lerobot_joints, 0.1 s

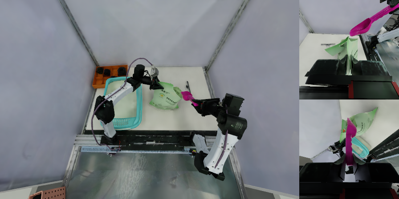R joints -18 48 92 -89 -28 74, 146 -239 381, 74 26 -63, -64 -4 -77, 20. L joints -32 105 88 -2 64 11, 326 -71 281, -12 -98 -15, -99 10 12, 11. Camera -162 -7 970, 49 3 -87, 2 -100 -3
{"right_j1.pos": -17.6, "right_j2.pos": 48.2, "right_j3.pos": 91.9, "right_j4.pos": -89.3, "right_j5.pos": -28.1, "right_j6.pos": 74.0, "right_grip.pos": 23, "left_j1.pos": -31.8, "left_j2.pos": 105.0, "left_j3.pos": 87.6, "left_j4.pos": -2.3, "left_j5.pos": 64.0, "left_j6.pos": 11.2, "left_grip.pos": 12}

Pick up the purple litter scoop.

{"right_j1.pos": -14.9, "right_j2.pos": 58.2, "right_j3.pos": 95.7, "right_j4.pos": -91.0, "right_j5.pos": -30.2, "right_j6.pos": 81.5, "right_grip.pos": 0, "left_j1.pos": -31.9, "left_j2.pos": 105.2, "left_j3.pos": 87.6, "left_j4.pos": -3.1, "left_j5.pos": 64.7, "left_j6.pos": 11.6, "left_grip.pos": 0}
